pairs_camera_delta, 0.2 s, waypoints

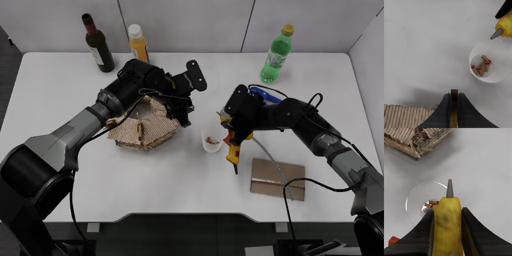R 97 -21 765, -52 3 85, 50 -80 33, 23. L -10 -56 765, 38 21 90, 33 88 -34, 6. Camera 859, 0 -42 -91

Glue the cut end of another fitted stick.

R: position x=+0 y=+0 z=+0 rotation rx=-0.1 ry=+0.0 rz=+0.0 grip=-23 | L: position x=-14 y=-1 z=+8 rotation rx=+1.2 ry=+0.1 rz=+11.1 grip=-6
